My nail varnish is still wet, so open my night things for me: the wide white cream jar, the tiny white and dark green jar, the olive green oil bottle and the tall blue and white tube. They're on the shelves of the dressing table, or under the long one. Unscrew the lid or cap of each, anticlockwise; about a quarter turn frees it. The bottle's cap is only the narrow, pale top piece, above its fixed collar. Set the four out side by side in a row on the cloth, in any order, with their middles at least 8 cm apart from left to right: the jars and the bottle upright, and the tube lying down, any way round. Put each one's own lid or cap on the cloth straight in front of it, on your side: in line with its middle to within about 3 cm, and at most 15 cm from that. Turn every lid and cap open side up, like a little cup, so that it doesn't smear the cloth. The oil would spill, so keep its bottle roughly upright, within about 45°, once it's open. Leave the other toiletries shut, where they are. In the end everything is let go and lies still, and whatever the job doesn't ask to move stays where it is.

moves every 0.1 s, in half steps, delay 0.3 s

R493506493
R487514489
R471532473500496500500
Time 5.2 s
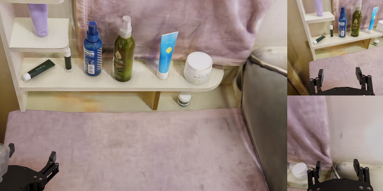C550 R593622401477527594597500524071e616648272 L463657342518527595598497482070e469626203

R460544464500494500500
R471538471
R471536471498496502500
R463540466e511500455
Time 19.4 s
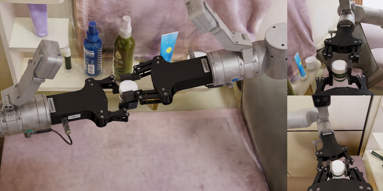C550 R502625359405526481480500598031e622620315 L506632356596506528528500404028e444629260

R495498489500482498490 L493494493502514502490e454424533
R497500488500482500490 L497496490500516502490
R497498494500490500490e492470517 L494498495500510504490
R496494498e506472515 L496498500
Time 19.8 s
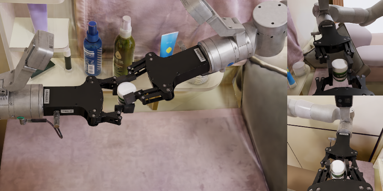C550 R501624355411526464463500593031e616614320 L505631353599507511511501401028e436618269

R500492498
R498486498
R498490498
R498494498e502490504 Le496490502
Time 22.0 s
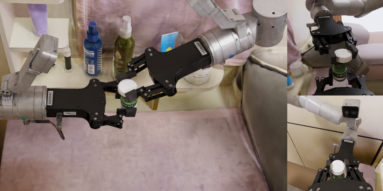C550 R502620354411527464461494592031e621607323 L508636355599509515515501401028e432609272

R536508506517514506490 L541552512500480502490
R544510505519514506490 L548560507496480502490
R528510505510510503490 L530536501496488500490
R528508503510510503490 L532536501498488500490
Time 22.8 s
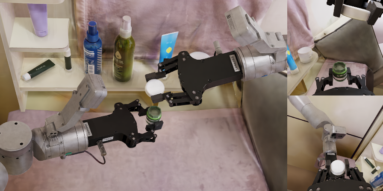C550 R515621356405527485477470592031e640609313 L521655361590512542543500410028e434615268

R542510504517516506490 L547548509496480500490
R544512503517514506490 L547546513498478500490e537548492
R550512505523518507490 L546548521498470502490e545554491
R542512504516514504490 L539534512496478500490
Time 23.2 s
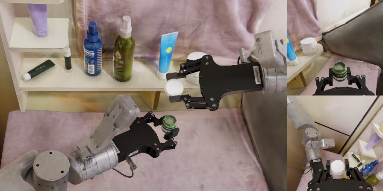C550 R522622357403524498488456589031e648610306 L529665364582514556557499418028e438621267

R538516500516512502490 L541532514496478500490
R542514504524516501490 L544542525498470504490
R534516500516512500490 L543536511498480502490
R530522499517510494490 L541536512496480500490
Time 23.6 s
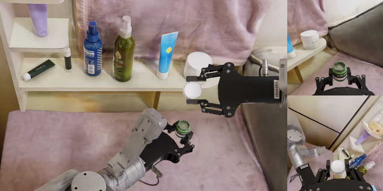C550 R530623358403519513499442581031e657609297 L537674370567516572573499432028e447631266

R530526501523510488490 L540544522496470502490
R524522501515508492490 L545534511498480500490
R522528498517508488490 L539540510498482500490
R526536501526510481490 L530554519498476502490
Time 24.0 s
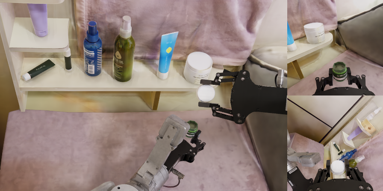C550 R536626358404519522503431572031e661608292 L544680374554518582584500445028e456637267

R530540497528510479490 L535556508498484502490
R530538497528510479490 L522554502498492502490
R530540497526512479490 L506544501
R530540497526512479490 L504534498e527508495
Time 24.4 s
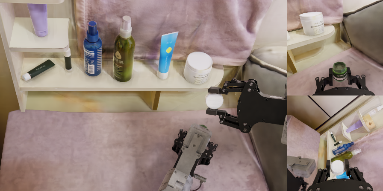C550 R541632358409525533498418557031e665605288 L552691377540519590591500459028e470644269

R529540495528510479490 L500526500e519506494
R500500500500500500490 L500500500500500500490
R500500500500500500490 L500500500
R507498511513504495490 L502488502
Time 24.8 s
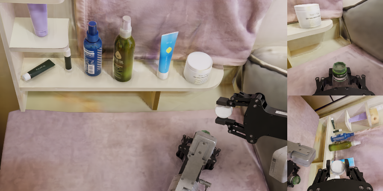C550 R546639358416530545489409540031e667603284 L553694377539519590592499460028e475646269

R506506499 L502490500
R502504500 L500496500
hold
hold
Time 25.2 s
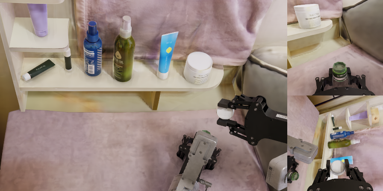C550 R547639358417530547488408537031e668603283 L553693377539519590592499460028e475646269

R508502501502502498490
R514504501505502494490
R526504499513504489490
R536504500518506486490 L500500502496500502490
R543510497522508484490 L500502502489500505490
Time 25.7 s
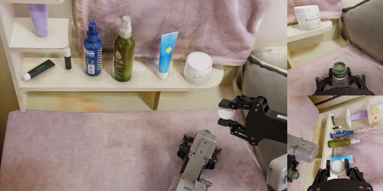C550 R548639359418530548487407536031e669602282 L553693377539519590592499460028e474645269

R546512499524510482490 L500500504485500506490
R541522494522510480490 L499502506485500506490
R533524493522508482490 L500502504485500506490
R523528490522508484490 L500506502489500505490
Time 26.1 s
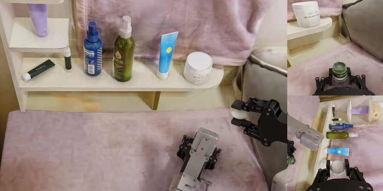C550 R556640359424530558478405521031e671598279 L553694377538527589592499461028e474645270

R521532492520508484490 L502506504
R515534490520508484490 L502512502
R515532492520508484490 L502514500
R513534489520506486490 L502510498
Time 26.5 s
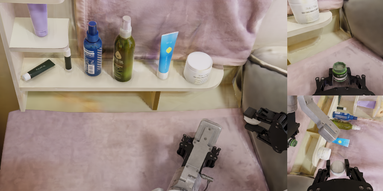C550 R562645358432529568466406506031e672597276 L553695377537534587592500461028e473645270

R517534492520508484490 L504508498
R517536492520508484490 L506504499
R517536492520508484490 L506502497
R519538494520508484490 L504500498498502500517
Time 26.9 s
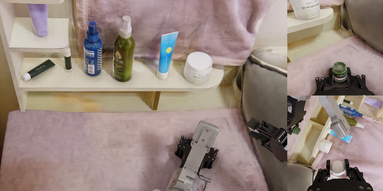C550 R565651357439524576455411492031e671600276 L552697378537534587592500461028e474645271

R517538492520508484490 L504500498498502500517
R517538492518508484490 L502500498500500500515
R515538494518508484490
R509538495520508482490
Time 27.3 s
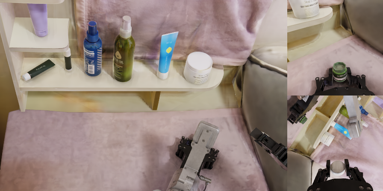C550 R569657356446517583444419481031e669605276 L553698378537534586592499461041e474645271

R500542496518506480490 L504500498
R486546497515504475490e472550497 L502494496
R478548500515504471490e466554496 L500488496
R472550499513506471490 L495478493
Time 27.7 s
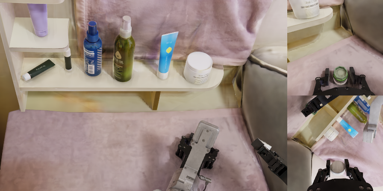C550 R571664355453511587433431472031e665613277 L553698378537534587592499461044e473645271

R468552501513504469490 L491468493
R464550500513502469490 L480452500504496498500
R464550500513504469490 L467442507508494499500
R468544501513504473490 L456444515512492497500
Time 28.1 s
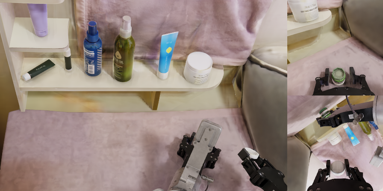C550 R566673355458511590419452467031e658622277 L553693376537534586592499460044e471644270

R470540499511502477490 L449448523514490498500e484498482
R478534500508502479490 L453458521512490497500e490500483
R478532500508502481490 L455458521513490495500
R478534500508502481490 L449452525514488498500
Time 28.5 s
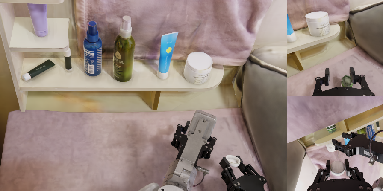C550 R559682356461510592410473465031e650631278 L545682379533527590594501465044e467643268

R478534500508502481490e463518524 L447452525514488498500
R482534500508502483490e465512530 L449452525515488496500
R481526508510500485490 L449452529517488496500
R485524506507500489490 L455458527514490498500
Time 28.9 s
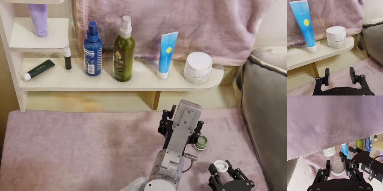C550 R556689355465510593407488466031e643635280 L536673383527517595596501472044e464642266

R489520505505500494490 L464468532516488498500
R493518505 L472472535519486496500
R498518504500500498490 L480478532515488496500
R498512502e486496523 L488486521508494497500
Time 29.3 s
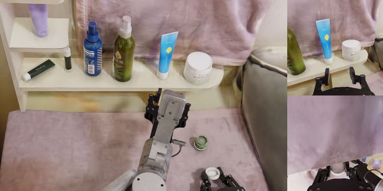C550 R553695356465509593406497465031e637637285 L528665389520506598598502480044e464642266

R500510500e485494527 L494492519508494499500
R497502506 L498494522510492499500
R501504506 L500496522508492497500
R502506504 L500496518506494497500
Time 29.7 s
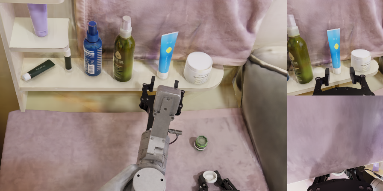C550 R553698355465510593406498465031e635637287 L526662393515498599599501485044e467643269

R502506502 L498496516508496499500
Re490496517 L497496512506496499500
R500504500e488496519 L497498512504496498500e520506502
R500504504 L501496514506496499500
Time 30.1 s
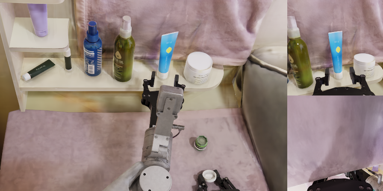C550 R553698356465509593406498465031e633637289 L526661397510491599599500490044e473644272

R502504504 L499500512504496498500
R502504502 L497500508
R504504500 L496496504
R504504500 L496496502
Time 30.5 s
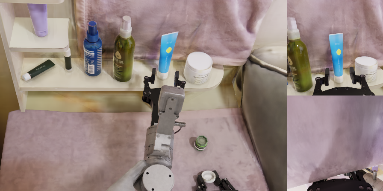C550 R552699356465509593406498465031e632637291 L527662399508489599600500492044e476645273

R504504500 L496496502
R504504500 L496498502
R502504500
R502504500
R504504500
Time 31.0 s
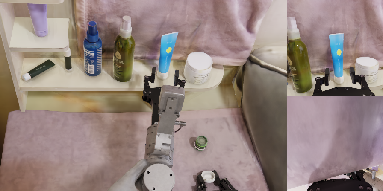C550 R552699356465509593406498465031e632637291 L526661400508488599600499492044e477645274

R504504500500502498521 L499502510
R504504500500502498521 L502504520
R504504500500502498518 L504504539
R506504501500502500505 L505506551
R506504501 L505506549
R506504501e497496510 L506506539
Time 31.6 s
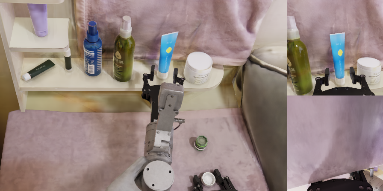C550 R552699356465508593406498465049e632637291 L526662404508488599600500492044e479644277

R504498498e501492512 L503504525
R504492498 L501502514
R504476496500498498500 L501502506498500500460
R504458498 L502500502498500500460
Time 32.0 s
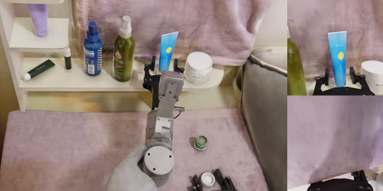C550 R552699356466508594406498466049e632636292 L527663412508488599600500492044e484643283

R506438501502490502500 L502498500500500500468
R508428499502484502500 L500500500500500500472
R516422502502480500500 L500500500500500500472
R516420502502478502500 L502500500500500500472
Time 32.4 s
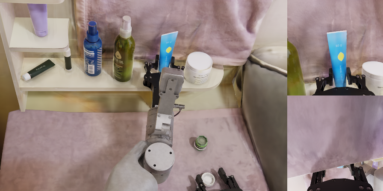C550 R553693354463509592407498463050e638631294 L527664412507489599600500492028e484642284

R515442506504486502500
R513442505504484500500 L500498500e489494507
R510430499502478502500 L500494500e487494509
R515442506504486502500 L502494500
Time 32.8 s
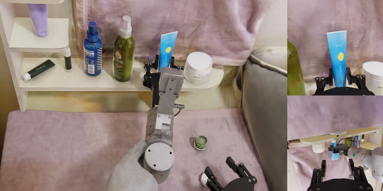C550 R555681354452509587413498452050e648622296 L527664412507489599600500493028e484642284

R511440507504484500500 L502490496
R502428500502476500500 L501486492
R507444507504486502500 L499492492
R497450510504484502500 L497490474
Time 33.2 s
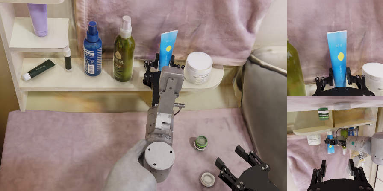C550 R557670353439509579421497439050e657611295 L527662412507488599600500493028e482642284

R480446502502474502500 L497484455
R473438511506474503500 L494478441498510500490
R464446512506474501500 L491476435498518500490
R473462509504482500500 L487484452500512500490
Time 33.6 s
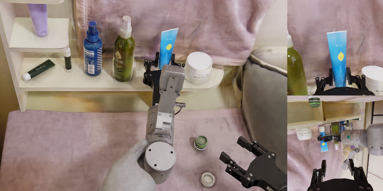C550 R556660353428508569431496428050e662602295 L526658408507488599600500493028e477642280

R473458511504482502500 L488478459500520500490
R461454508504474502500 L485462454498532498490
R454446513506470503500 L469454450498534500490
R452446513506470503500 L473452451500536502490
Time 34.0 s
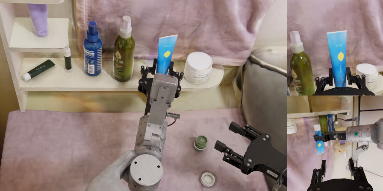C550 R550653353418507556443496418050e663597297 L525653397520488597598499479028e464640272

R453444511506470503500 L473452451500538502490
R453444511504470502500 L471450453500536500490
R453446511504470500500 L471448455500536500490e442446474
R453446511506470501500 L473450455500536500490e452448479
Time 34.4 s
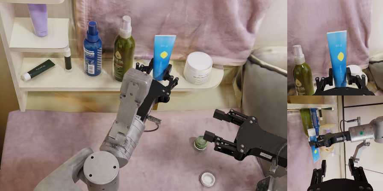C550 R541644355407505538462496408050e661594301 L521643387546489588588499453028e447631266

R453446511506470503496 L469452454500534500490
R453448509506470503500 L471452455500536502490
R453448509504470502500 L470448457502536502490
R453448509504470502500 L468450458500534500490
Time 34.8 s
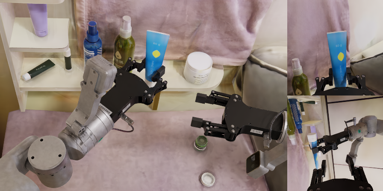C550 R533635356402504517483496402049e656591308 L516633376569489572572499431028e436620262

R451452507506470503500 L470450459500534500490
R449458505504470502500 L470450461500534500490
R452466501504472502500 L472452465500532500490
R458474498504476502500 L473458469500528500490
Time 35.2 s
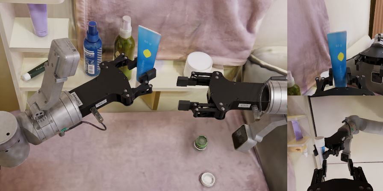C550 R524626357400502495505497400047e647590316 L511622365586489549550500413028e431611261

R466482496504480500500 L480466478500520500490
R472486499502484500500 L484472484500516500490
R478486500502488500500 L488476485500514498490
R482490498502490500500 L489478489500512498490
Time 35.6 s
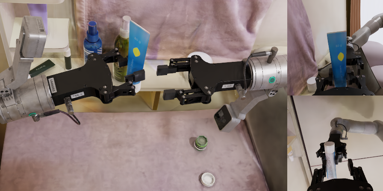C550 R517621357402502478522498402047e637590322 L507614358595489530530500405028e429607263

R484490496502492502500 L491484491498510498490
R486492497502494502500 L492484495498506498490
R490494497502494500500 L494488495500504500490
R490496497502494500500 L494488495500506500490
